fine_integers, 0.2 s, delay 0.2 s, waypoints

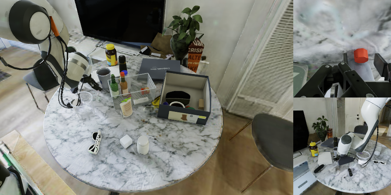R 611 277 17, 48 -15 -87, 30 95 0, 50. Camera 144 -467 731, 57 43 -70, 61 -79 2
61150,27731,1690,4010,25913,-1045,4989

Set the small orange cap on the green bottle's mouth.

61151,27727,1676,3938,25929,-1077,1001
